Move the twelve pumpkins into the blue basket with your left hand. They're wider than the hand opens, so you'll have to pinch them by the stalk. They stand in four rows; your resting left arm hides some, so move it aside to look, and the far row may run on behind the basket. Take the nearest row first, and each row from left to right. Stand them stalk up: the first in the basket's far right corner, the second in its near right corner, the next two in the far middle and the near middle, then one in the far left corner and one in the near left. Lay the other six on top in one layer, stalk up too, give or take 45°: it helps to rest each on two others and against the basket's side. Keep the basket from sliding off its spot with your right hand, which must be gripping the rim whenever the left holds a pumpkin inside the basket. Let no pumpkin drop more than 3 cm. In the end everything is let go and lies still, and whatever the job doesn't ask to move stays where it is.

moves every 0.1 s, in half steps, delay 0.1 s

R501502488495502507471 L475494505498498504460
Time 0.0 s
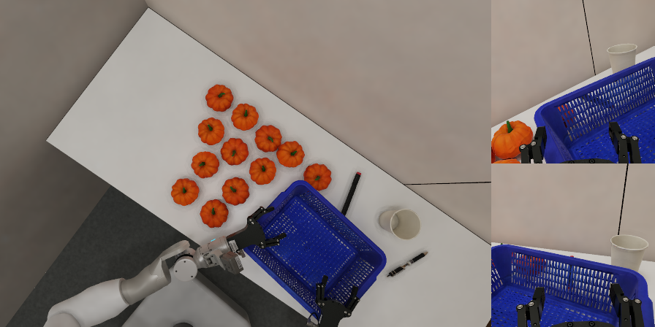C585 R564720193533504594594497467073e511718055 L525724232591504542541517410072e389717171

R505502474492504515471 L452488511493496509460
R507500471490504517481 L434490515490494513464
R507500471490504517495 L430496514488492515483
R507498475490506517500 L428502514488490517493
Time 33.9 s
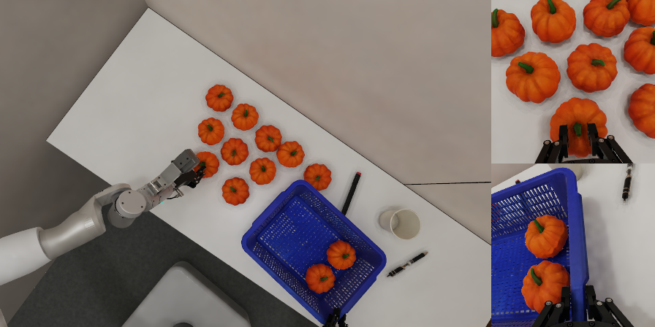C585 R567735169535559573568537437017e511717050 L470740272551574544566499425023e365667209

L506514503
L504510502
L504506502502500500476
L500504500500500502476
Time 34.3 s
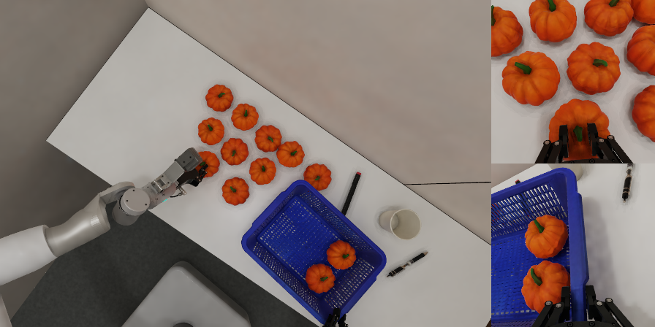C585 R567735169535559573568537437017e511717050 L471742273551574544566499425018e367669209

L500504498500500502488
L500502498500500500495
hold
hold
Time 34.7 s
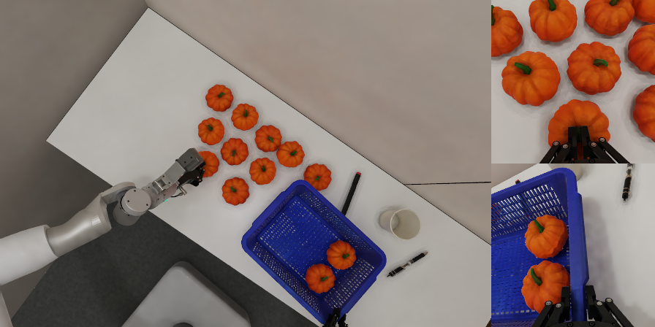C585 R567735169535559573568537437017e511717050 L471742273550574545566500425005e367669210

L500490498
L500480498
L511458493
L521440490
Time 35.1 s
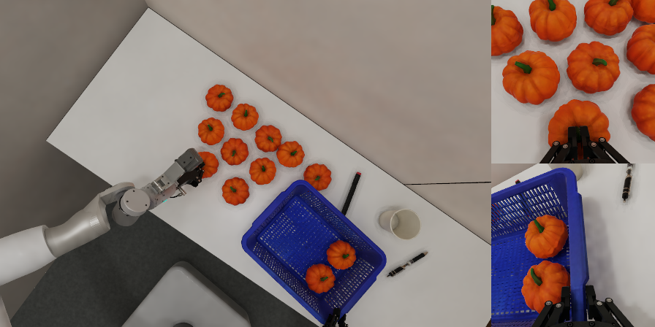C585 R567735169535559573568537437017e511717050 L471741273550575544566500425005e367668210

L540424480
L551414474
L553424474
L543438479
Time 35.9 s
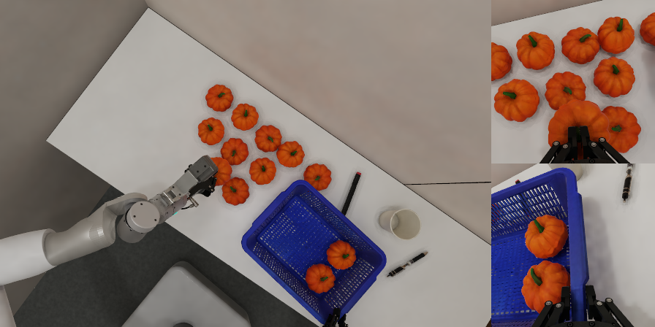C585 R567735169535559573568537437017e511717050 L481722267550574544566500425005e370667212

L502496500
L502496500
L502496500
L502496500
L502496500
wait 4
L513480491
L524458483500504500496
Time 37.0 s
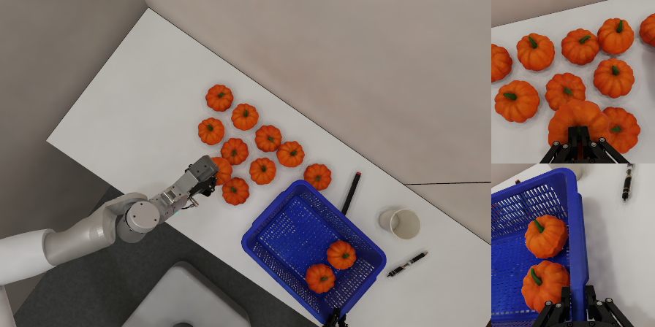C585 R567735169535559573568537437017e511717050 L482721267550574544566500425005e371667212

L548456471500506498496
L556468468500506498496
L563482459500508500496
L563488463502508500496
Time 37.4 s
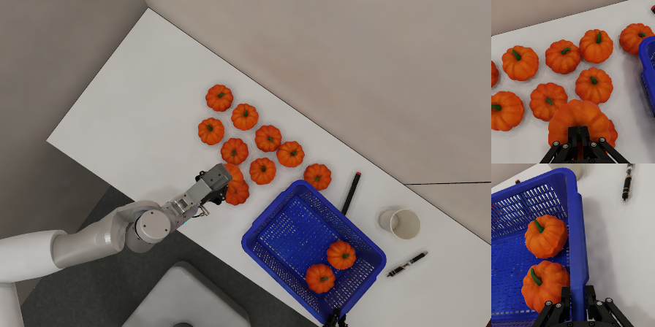C585 R567735169535559573568537437017e511717050 L491714261552574543564500423005e377668215

L565494461500508500496
L561500463498508500496
L561500463500508500496
L561502463500508500496
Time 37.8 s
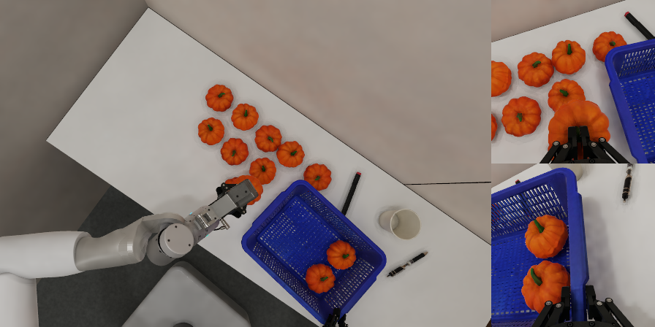C585 R567735169535559573568537437017e511717050 L504712253554574540559500419005e387671217

L563504461500510500496
L561504463500508500496
L559504462500508500496
L561504463500510500496
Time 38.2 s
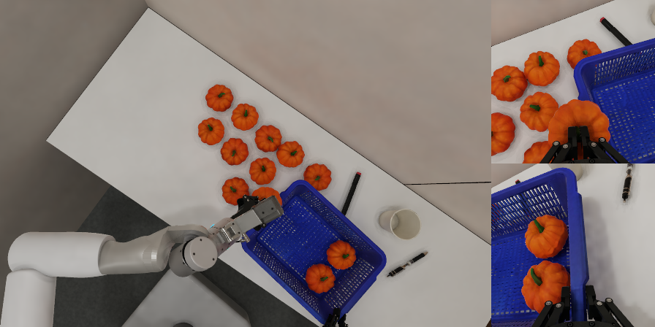C585 R567735169535559573568537437017e511717050 L516713245557574536554500416005e398673218

L560504465500510500496
L561504463500508500496
L560504465500508502496e557512492
L560504465500510502496
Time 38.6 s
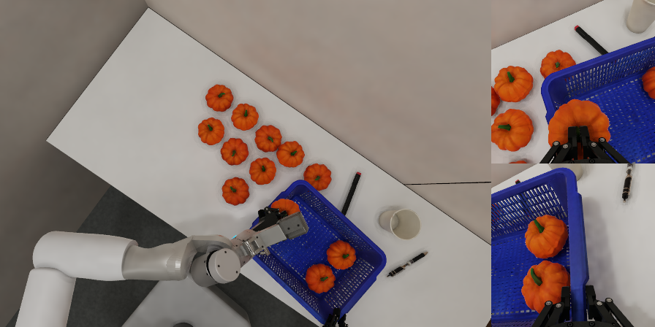C585 R567735169535559573568537437017e511717050 L529713237559574532548500412005e409674218

L560504465498508500496
L558508464500508500496
L561514463500508500496
L558520464500506500496
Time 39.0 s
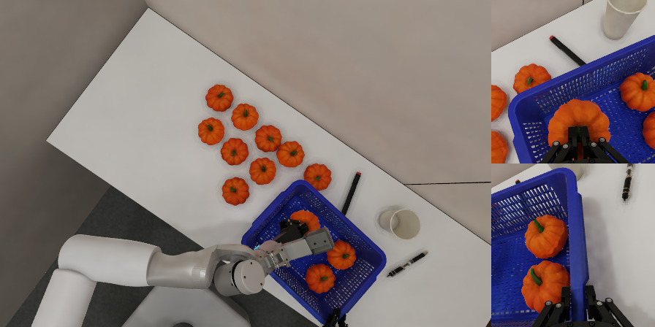C585 R567735169535559573568537437017e511717050 L542714229561574528542500409005e420675216

L554530468500506500496
L552538470500506500496
L541552476500506502496
L533562480
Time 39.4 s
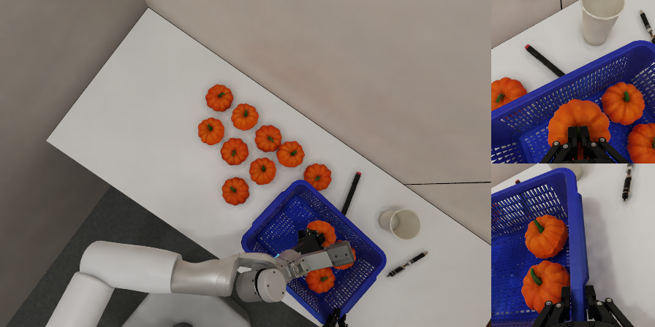C585 R567735169535559573568537437017e511717050 L553720222563574525537500407005e430676212

L513544491
L503542494498502500496
L502546500
L496554502
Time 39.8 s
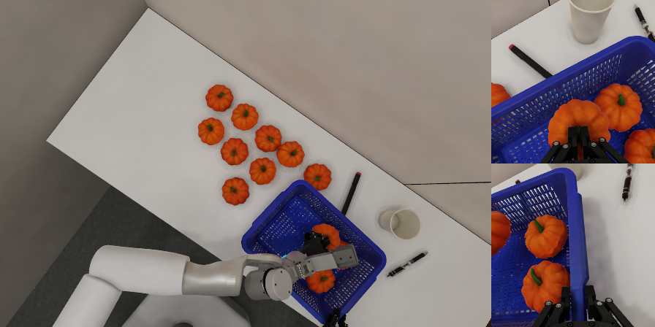C585 R567735169535559573568537437017e511717050 L557728220564573524535499406005e433678210

L498534500
L500526500
L500526500
L496528500
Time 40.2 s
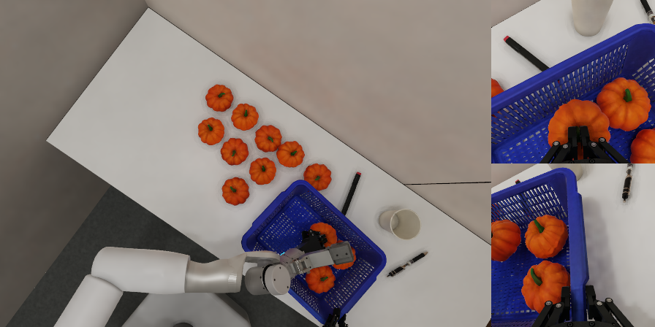C585 R567735169535559573568537437017e511717050 L557734220563574524535499406005e433680209

L498524500
L498522502
L498516500
L498516500
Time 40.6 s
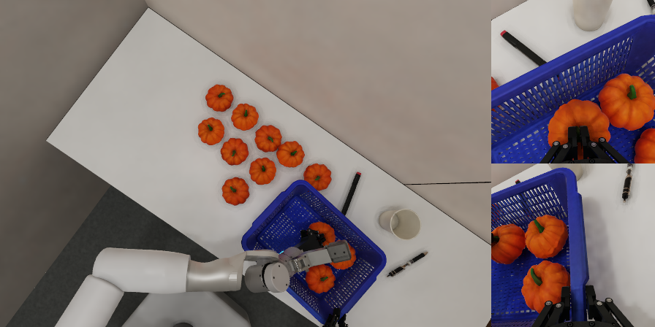C585 R567735169535559573568537437017e511717050 L556738220563574524535499407005e433681208

L500516500
L498518500
L498512500500500502520
L498508500500500502520
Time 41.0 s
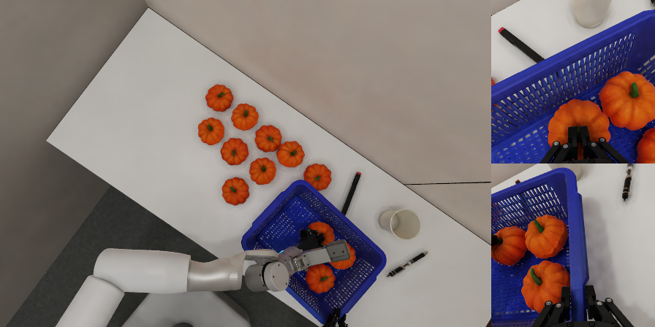C585 R567735169535559573568537437017e511717050 L556740220563574524536500407006e433682208

L498506500500500500515
L498504502
L498504502
L498504500
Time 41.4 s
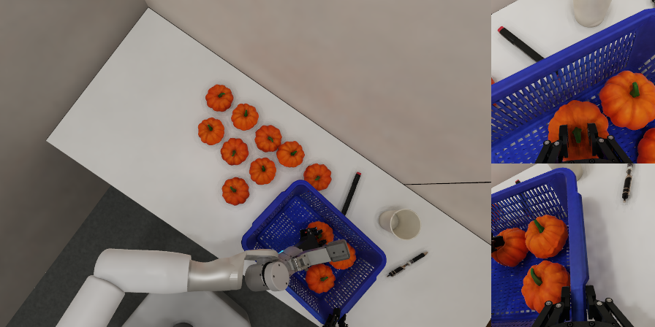C585 R567735169535559573568537437017e511717050 L556740220563574524535500407023e433682208

L498504500
L498504500
L498504500
L498504500
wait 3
L500484500
L500466500
L487444509500498498500
